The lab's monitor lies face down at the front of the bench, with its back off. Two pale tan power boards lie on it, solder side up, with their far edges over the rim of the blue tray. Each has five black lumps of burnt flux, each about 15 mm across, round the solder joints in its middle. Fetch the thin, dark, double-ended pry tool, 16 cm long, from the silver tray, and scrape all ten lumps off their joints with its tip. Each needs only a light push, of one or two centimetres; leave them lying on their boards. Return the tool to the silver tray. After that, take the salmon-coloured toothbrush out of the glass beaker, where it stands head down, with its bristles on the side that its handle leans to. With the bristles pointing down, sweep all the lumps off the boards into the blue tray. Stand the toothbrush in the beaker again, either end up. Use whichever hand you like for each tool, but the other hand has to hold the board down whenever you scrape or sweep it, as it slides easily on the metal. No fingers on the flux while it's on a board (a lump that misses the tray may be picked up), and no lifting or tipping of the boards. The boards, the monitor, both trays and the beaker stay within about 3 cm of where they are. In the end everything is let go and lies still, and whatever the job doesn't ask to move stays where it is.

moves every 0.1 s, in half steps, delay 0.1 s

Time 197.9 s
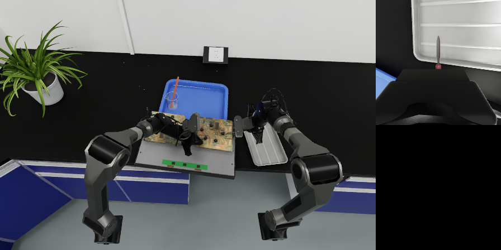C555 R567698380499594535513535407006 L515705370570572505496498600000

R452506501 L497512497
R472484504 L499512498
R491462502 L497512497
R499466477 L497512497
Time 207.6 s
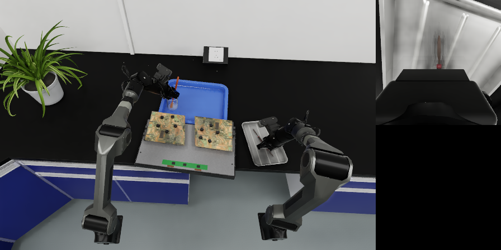C555 R591718369492596526407502462025 L484695431555575537430518569035

L482422531522490495500
L483422529522490495500
L481422526521490497500
L482424524521490497500
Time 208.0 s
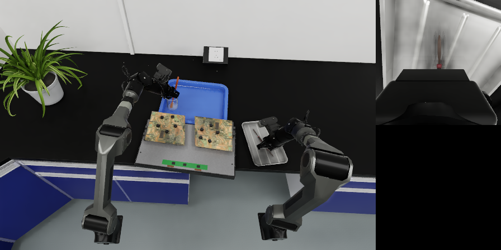C555 R591718369492596526407502462025 L483695432555574538429518568035

L485430521519492496500
L490444516515496497500
L496468509509498498500
L500490502
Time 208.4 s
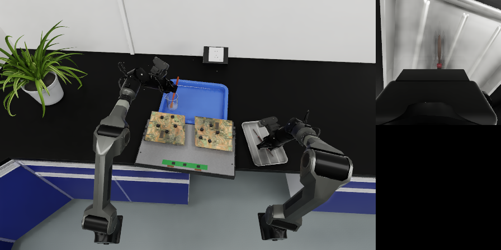C555 R591718369492596526407502462025 L481686435555570546427513567035

hold
L500506498
L500506498
L500506498
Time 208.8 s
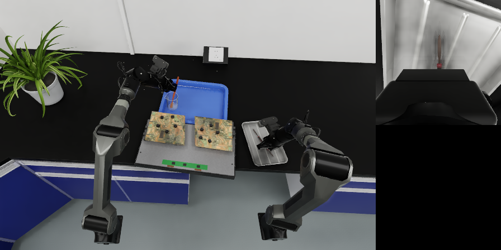C555 R591718369492596526407502462025 L481685435555569547427513567035

hold
hold
hold
hold
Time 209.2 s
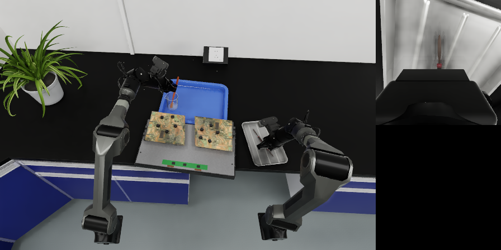C555 R591718369492596526407502462025 L481686435555570546427513567035

hold
R500480500 L508506510
R500458500 L516512520502500500500
R484436498501496504500 L519520525
R470422497501492506500 L521532525500498502500
R466434494501492506500 L521532515
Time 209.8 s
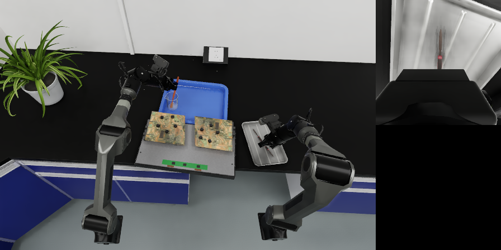C555 R590709369491596528409503459025 L482687439555568549426512566035

R448450492502486509500 L520530509
R432462492505480512500 L519524507
R441474496504482511500 L514516503
R431480496505480514494 L511512498
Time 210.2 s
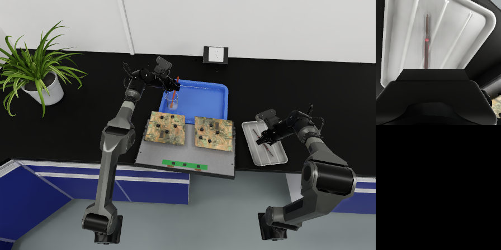C555 R583703368487595529412503452025 L484690441554568549426512566035

R419484493506478516494 L507508496
R407482492508474518500 L505504495
R403484491508474518495 L505504495
R403484493508474518500 L505504495
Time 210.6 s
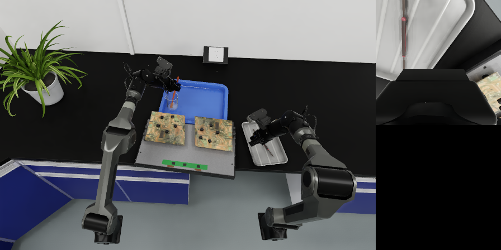C555 R571700368477592531420500440018 L485691441554568549426512566035

R403486493510474519500 L505504497
R433490498507484514500 L502502499
R431488498507484514500 L502502500500500500464
R422488498508482516500 L500502500500500500464
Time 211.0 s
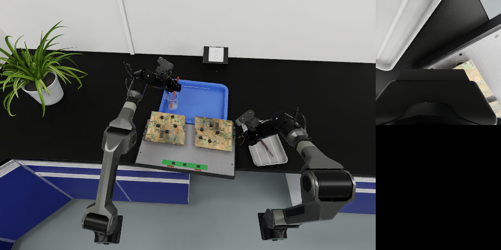C555 R559699366467589531430499429015 L485691441554569548426511566028

R408486497510478519500 L500502500500500500480
R426488499506484516500 L500502500500500500493
R426486499506486516494 L500502500500500500493
R418488499506484516494 L500502500500500500493
